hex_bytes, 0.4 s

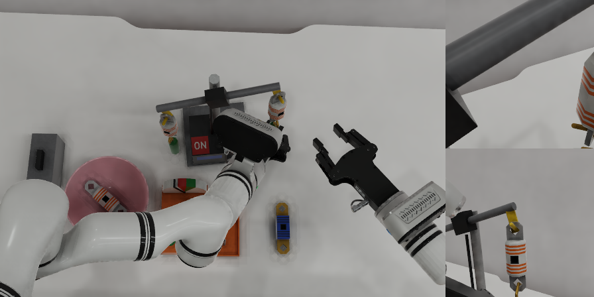R 174 881 299, -57 18 80, 81 0 58, 36. L 87 946 340, 35 65 67, 89 0 -46, 17. Camera 1057, 0 95 31, 100 0 0

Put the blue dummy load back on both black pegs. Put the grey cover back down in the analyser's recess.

80080080080080080066F78A7E6849800800800FFF
